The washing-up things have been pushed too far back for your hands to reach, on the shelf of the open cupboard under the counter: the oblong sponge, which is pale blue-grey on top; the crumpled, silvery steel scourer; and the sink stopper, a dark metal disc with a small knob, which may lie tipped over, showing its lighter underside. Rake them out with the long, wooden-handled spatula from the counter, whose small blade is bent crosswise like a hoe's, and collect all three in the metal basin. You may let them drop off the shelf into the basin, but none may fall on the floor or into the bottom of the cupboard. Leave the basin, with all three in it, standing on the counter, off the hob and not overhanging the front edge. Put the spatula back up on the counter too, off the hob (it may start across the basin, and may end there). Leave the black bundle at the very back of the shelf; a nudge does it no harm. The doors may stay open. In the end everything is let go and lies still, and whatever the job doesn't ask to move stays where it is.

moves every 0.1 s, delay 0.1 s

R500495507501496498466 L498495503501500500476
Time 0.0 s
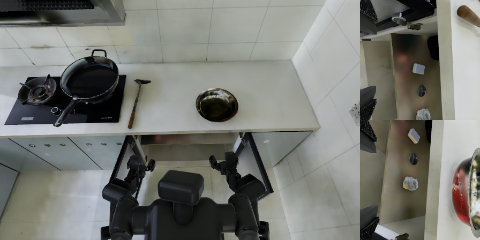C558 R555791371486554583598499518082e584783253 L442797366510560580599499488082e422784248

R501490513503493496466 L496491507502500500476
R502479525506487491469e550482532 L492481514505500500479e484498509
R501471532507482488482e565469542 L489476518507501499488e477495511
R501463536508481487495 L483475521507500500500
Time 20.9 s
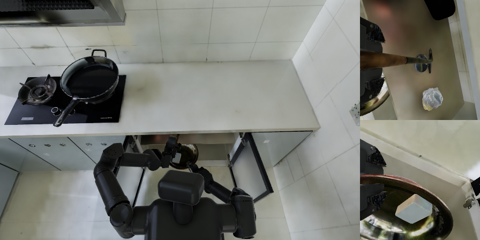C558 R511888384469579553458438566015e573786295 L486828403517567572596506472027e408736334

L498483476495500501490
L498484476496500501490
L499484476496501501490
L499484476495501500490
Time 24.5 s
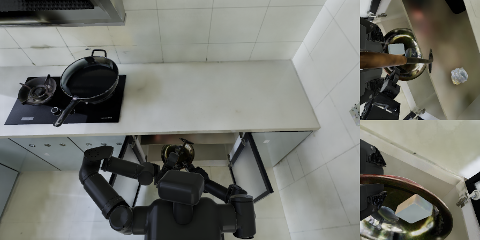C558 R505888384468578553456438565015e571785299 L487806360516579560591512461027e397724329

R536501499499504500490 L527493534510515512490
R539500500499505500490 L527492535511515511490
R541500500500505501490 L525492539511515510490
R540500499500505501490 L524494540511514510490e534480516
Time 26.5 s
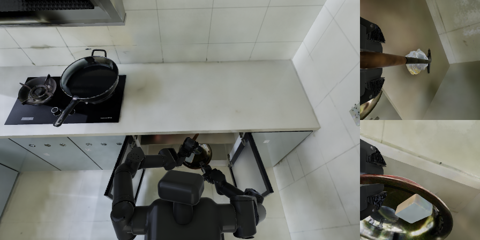C558 R535888383474579556464438570015e588781293 L518839415536554576587510451027e432753335

L492487488491498500490
L494477482491500503490
L494470482492500504490
L493469483492500504490
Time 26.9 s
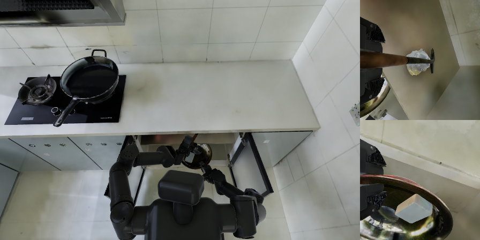C558 R535888383474579556464438570015e588781293 L515834410534564569587506452027e426747337

L495469483492500504490
L495469484492500504490
L496469486492500504490
L496470487492500504490
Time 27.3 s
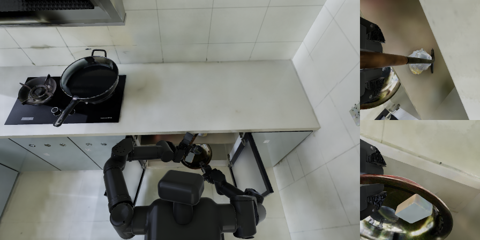C558 R535888383474579556464438570015e588781293 L513823402529574561587506451027e421737339

L497476491494500503490
L498482495495500502490
L498492498
L499496501
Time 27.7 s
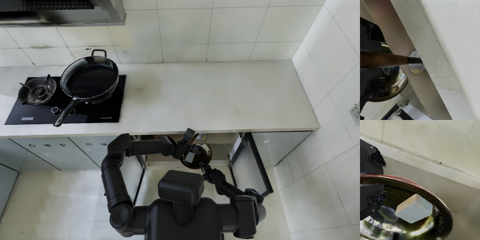C558 R535888383474579556464438570015e588781293 L512815398526580554587505450027e420730341

hold
hold
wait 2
R497500500 L497500494
R493500500 L494500487
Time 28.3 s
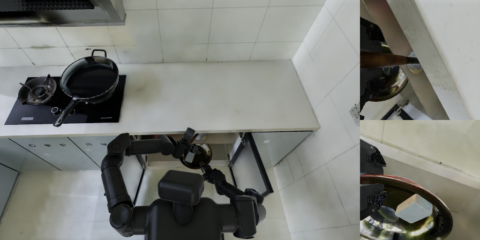C558 R535888383474579556464438570015e588781293 L511814398526580554587506451027e419730341

R490500500 L493500479
R490500499 L491501475
R495501499 L491502474
R498501499 L491501476499500501490
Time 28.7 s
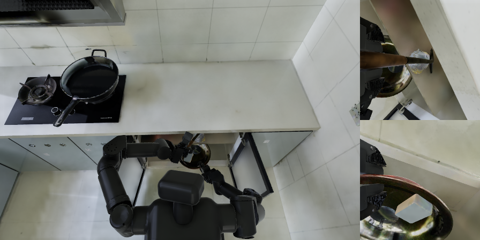C558 R532888383474578556464438570015e587782294 L508813391526580554587506451027e415730339

L492501477
L492502477
L492503477
L492503477
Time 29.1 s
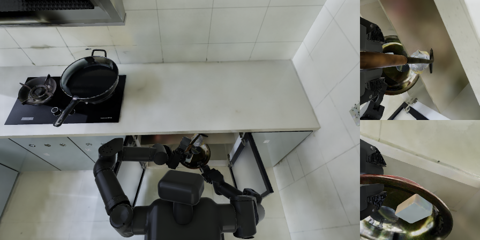C558 R532888383474578556464438570015e587782294 L505813382525580554587506451027e410731336

L492500477
L491498477
L493489480
L495481483
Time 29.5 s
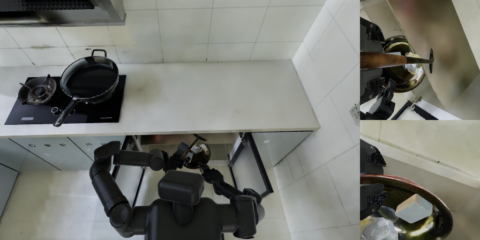C558 R532888383474579556464438570015e586782294 L501812374525581554587506451027e405731334

L497480490
L498483495
L499492497
L500497499
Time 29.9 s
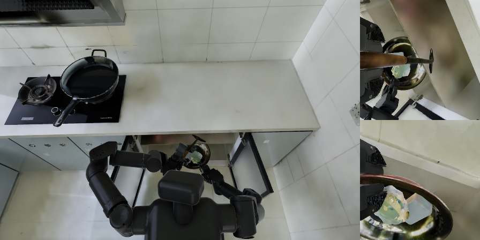C558 R532888383474579556464438570015e586782294 L500806370525581554587506451027e402729332

hold
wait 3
R502502493500497500490 L499499499501503500490
R503505485500495500490 L498497498502506501490
R507505469500490500490 L493493497505513503490
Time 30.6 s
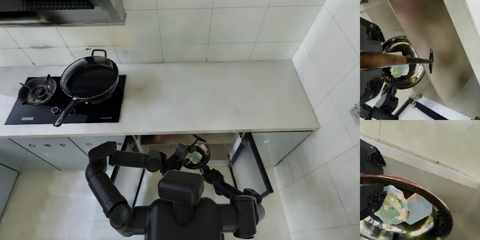C558 R533889381472579555461438569015e589781292 L499805369527580554585507447027e400727331

R508503458500486501490 L491490495508518504490
R510492455500483501490 L488486494510520505490
R510481458500482501490 L488484493511521504490
R508465468500482501490 L488481492512521504490
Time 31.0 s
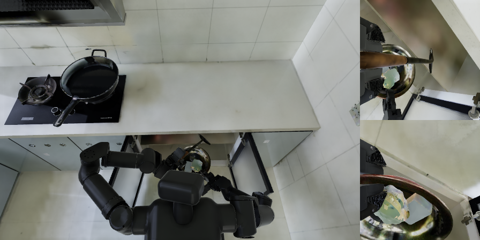C558 R536888366462579549449438560015e599776288 L497801367537576554569517429027e395722327

R507456473500482501490 L488479491512521504490
R506446481500483501490 L493476488512521503490
R505440486500483501490 L495473487512521502490
R504433495501484502490 L499471485512520502490
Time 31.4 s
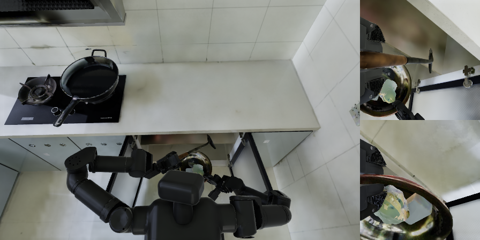C558 R541868354450579536435439544015e617759287 L493790361553567552540535415027e384716316

R503430501501484502490 L500470485512519501490
R503430504501485501490 L502470485512518500490
R503430505501486501490 L502471486511516499490
R503430505501487501490 L502471489510515497490
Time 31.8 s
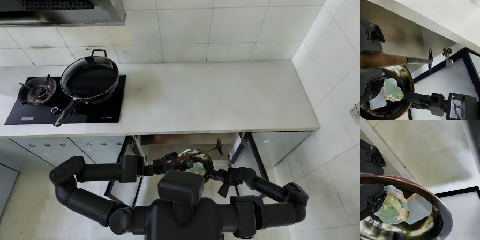C558 R542845353443578525428438532015e626744288 L494780356564560547519547414027e377714305

R503430505501487501490 L501471491510513497490
R503430504501488501490 L497472496510510496490
R503430503502489500490 L497471498509509495490
R504430503502490500490 L493472506508506493490
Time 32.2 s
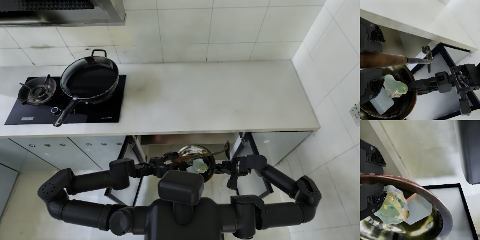C558 R544819353439578514424437519015e630731289 L494768352575551542506558419027e371716290

R503430503501490501490 L490472514508503492490
R504434508501492501490 L484475525507497490490
R506437514502495501490 L484475529505494488490
R507445519 L483479534504491487490
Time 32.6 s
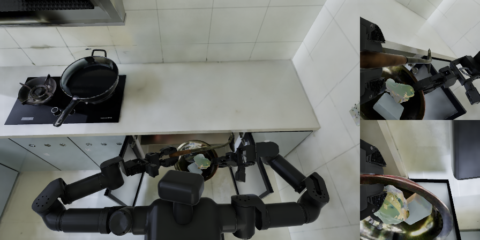C558 R546793354438578506423437509015e631724289 L492756357583535544511566426027e369719280

R505452521 L483481535503489486490
R505460523e495511514 L483485536501488487490
R504463525500502501490e494512516 L485488537500488487490
R504468530500504502490 L485490538500487488490
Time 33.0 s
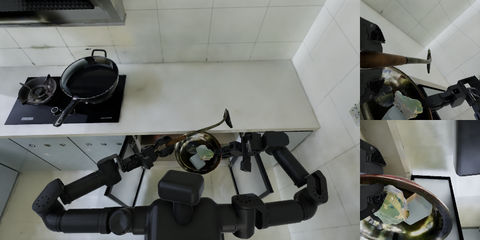C558 R548774362438578506422437508015e629725295 L486746372579515559538564433027e370719282

R505471532501505501490 L485493539500487488490
R505474536500507501490 L485496540500486489490
R504475540500508501490 L485500540499485491490
R505480548500510502490 L485505540497485493490
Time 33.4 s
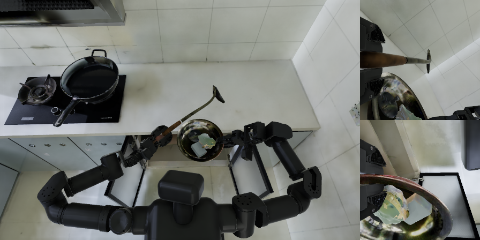C558 R550766374439578511423438513015e626728301 L481743386569504572558557441027e371718289

R505482552500511502490 L485508541496485494490e509490532
R505488557500512502490 L485514540493484497490e511489532
R505491560500513502490 L486519537492485499490
R506497560500514501490 L487523533490486499490
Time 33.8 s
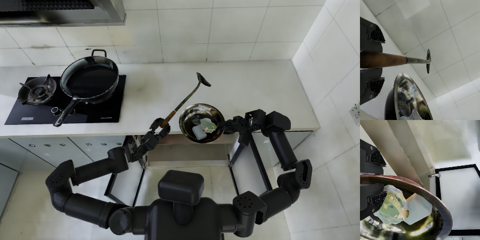C558 R553761395440578520427437525015e619732313 L476747401552506585573548452027e375715301

R505499558500514501490 L488527531489486498490
R503503551500512502490 L490530526488487496490
R503506546500510503490e475504524 L492532522488488495490
R503509535500508502490e479504518 L493531517489490493490
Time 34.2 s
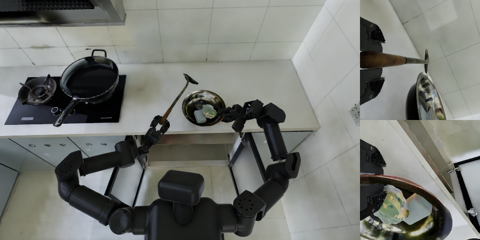C558 R555764420445578531432437538015e609733325 L472760412535520592584536460027e380715311

R502508527500507502490 L494528514491492491490
R501506518501504502490 L494525510493493491490
R500506512501503502490 L495524507494494491490
R500505507 L496521504496496492490
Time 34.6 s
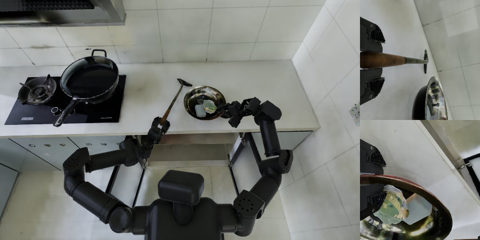C558 R556768427447577535435436542014e604734329 L471768416530525592591522464027e383718316

R499505504 L496518503497496494490
R499503501 L496513503497497496490
R499501500 L497510503498498497490
L496506503
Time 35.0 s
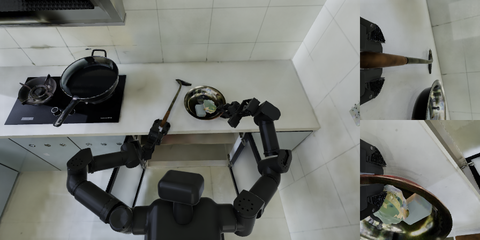C558 R556771428447577536436436543014e603735330 L471773416529527592594512467027e385721317

L497504502
L497502502
L497502503
L497502503
L497502502
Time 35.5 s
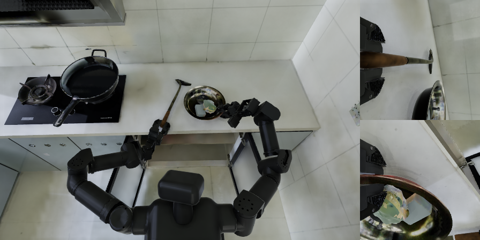C558 R556771428447577536436436543014e603735330 L471774416529527592594512467026e385722317

L498502501
L499501501
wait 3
R500500501500500500528 L499500500500500500525
R500500501500500500528 L499500500500500500525
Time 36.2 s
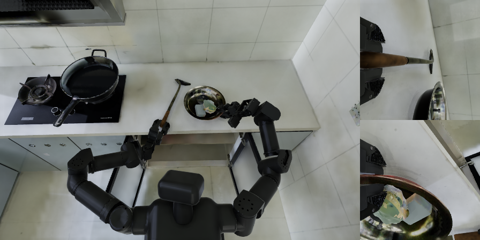C558 R556771428446576536437435543015e603735330 L470774417528527592594512468027e385722317

R500501500499500499525 L500500500500500500522
R499502499499500499511 L500500500500500500511
hold
R500502499
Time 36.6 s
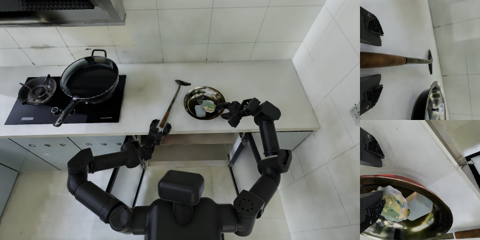C558 R556770429446576536437435543041e603735330 L470774417528527592594512468049e385722317

R500502499
hold
R505494497 L499495497
R510487494 L498489494
R519474490 L499478486
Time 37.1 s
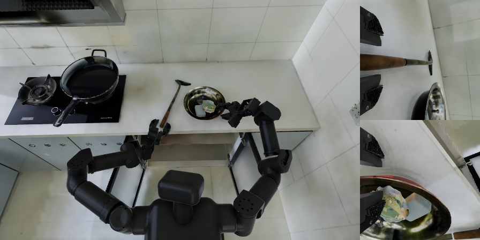C558 R557770427446577535437436543041e604734329 L469773416528527592594513468050e384721316

R524464486 L499471481
R526462487 L497468475
R523465488 L496470470
R516475491 L497475471
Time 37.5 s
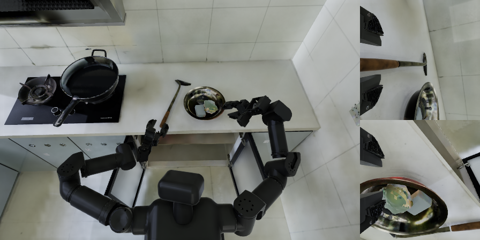C558 R565758422446577535437436544041e609731326 L467763409527527592594513468050e379718309

R511482494 L497478474
R505491497 L498484481
R502495500 L500489486
R500498500 L502495492
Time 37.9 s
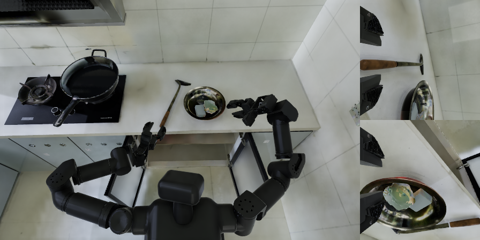C558 R569752420447577535437436543041e612729324 L464756401527527592594512468050e375716300

L503498495
L504499497
R501498500 L504499497
L504499497
L504499496
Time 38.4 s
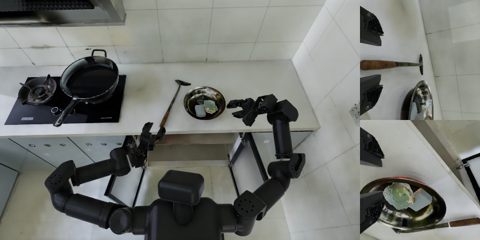C558 R569752420447577535437436543041e612729324 L464756400527527592594512468050e374716299

L503499497
hold
hold
hold
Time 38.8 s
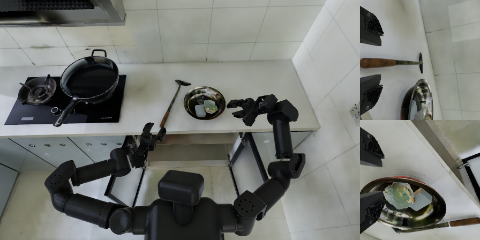C558 R569751419447577536437436543041e612729324 L465755399528527592594512468050e374716299

hold
hold
hold
hold
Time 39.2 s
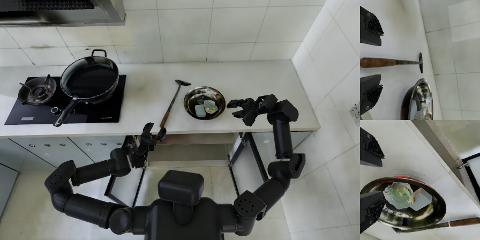C558 R569751419447577536437436543041e612729324 L465755399528527592594512468050e374716299

hold
hold
hold
hold
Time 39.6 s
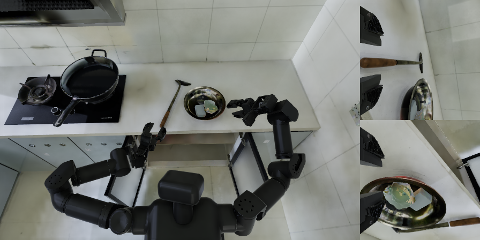C558 R569751419447577536437436543041e612729324 L465755399528527592594512468050e374716299

hold
hold
hold
hold
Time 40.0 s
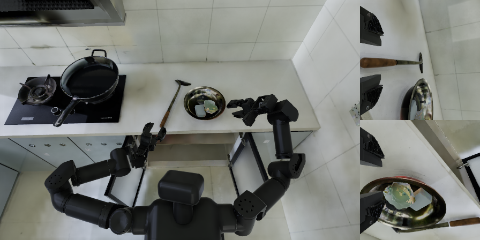C558 R569751419447577536437436543041e612729324 L465755399528527592594512468050e374716299

done
